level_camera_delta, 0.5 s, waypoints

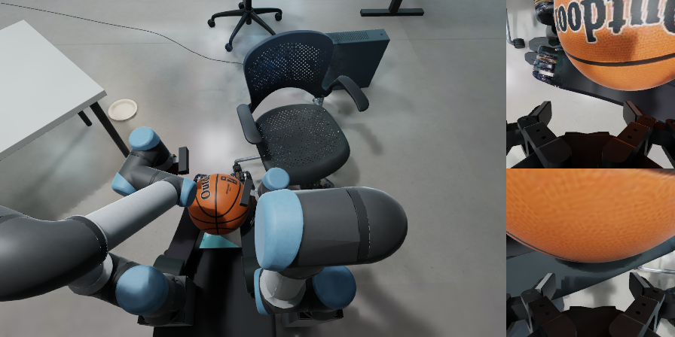R 12 1014 418, -21 98 5, 19 -1 98, 85. L -262 932 494, 15 99 3, 12 1 -99, 85. Camera 1622, 0 86 51, 100 0 0

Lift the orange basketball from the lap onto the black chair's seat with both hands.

R500500500 L497564476509534494500
